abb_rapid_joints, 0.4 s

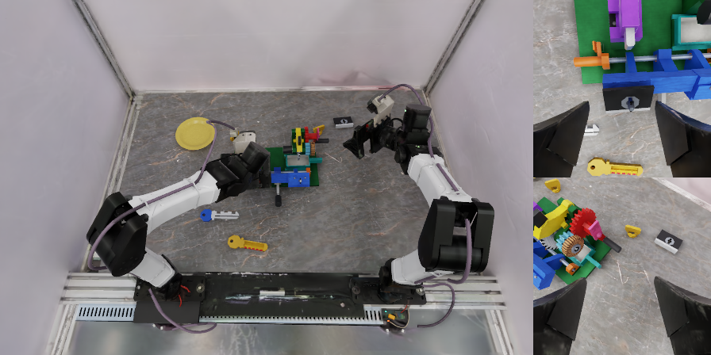R joints -5 86 57 -3 -42 -20, 411 -233 177, 68 61 -41, 65 -76 -5, 86. L joints -45 88 60 -26 -25 -37, 303 82 117, 68 -8 -73, -2 -100 8, 81. Camera -160 0 962, 48 4 -88, 2 -100 -3
T_ROB_R: MoveAbsJ [-5.2,86.4,56.6,-3.0,-41.6,-20.1], vmax, fine, tool0;
T_ROB_R: g_MoveTo 86.3;
T_ROB_L: MoveAbsJ [-44.8,87.7,59.6,-25.6,-25.3,-36.5], vmax, fine, tool0;
T_ROB_L: g_MoveTo 80.9;

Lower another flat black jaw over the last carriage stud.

T_ROB_R: MoveAbsJ [-0.8,100.7,71.7,-6.5,-25.4,-12.0], vmax, fine, tool0;
T_ROB_L: MoveAbsJ [-29.9,82.4,56.1,-22.2,-1.6,-16.7], vmax, fine, tool0;
T_ROB_L: g_MoveTo 81.5;
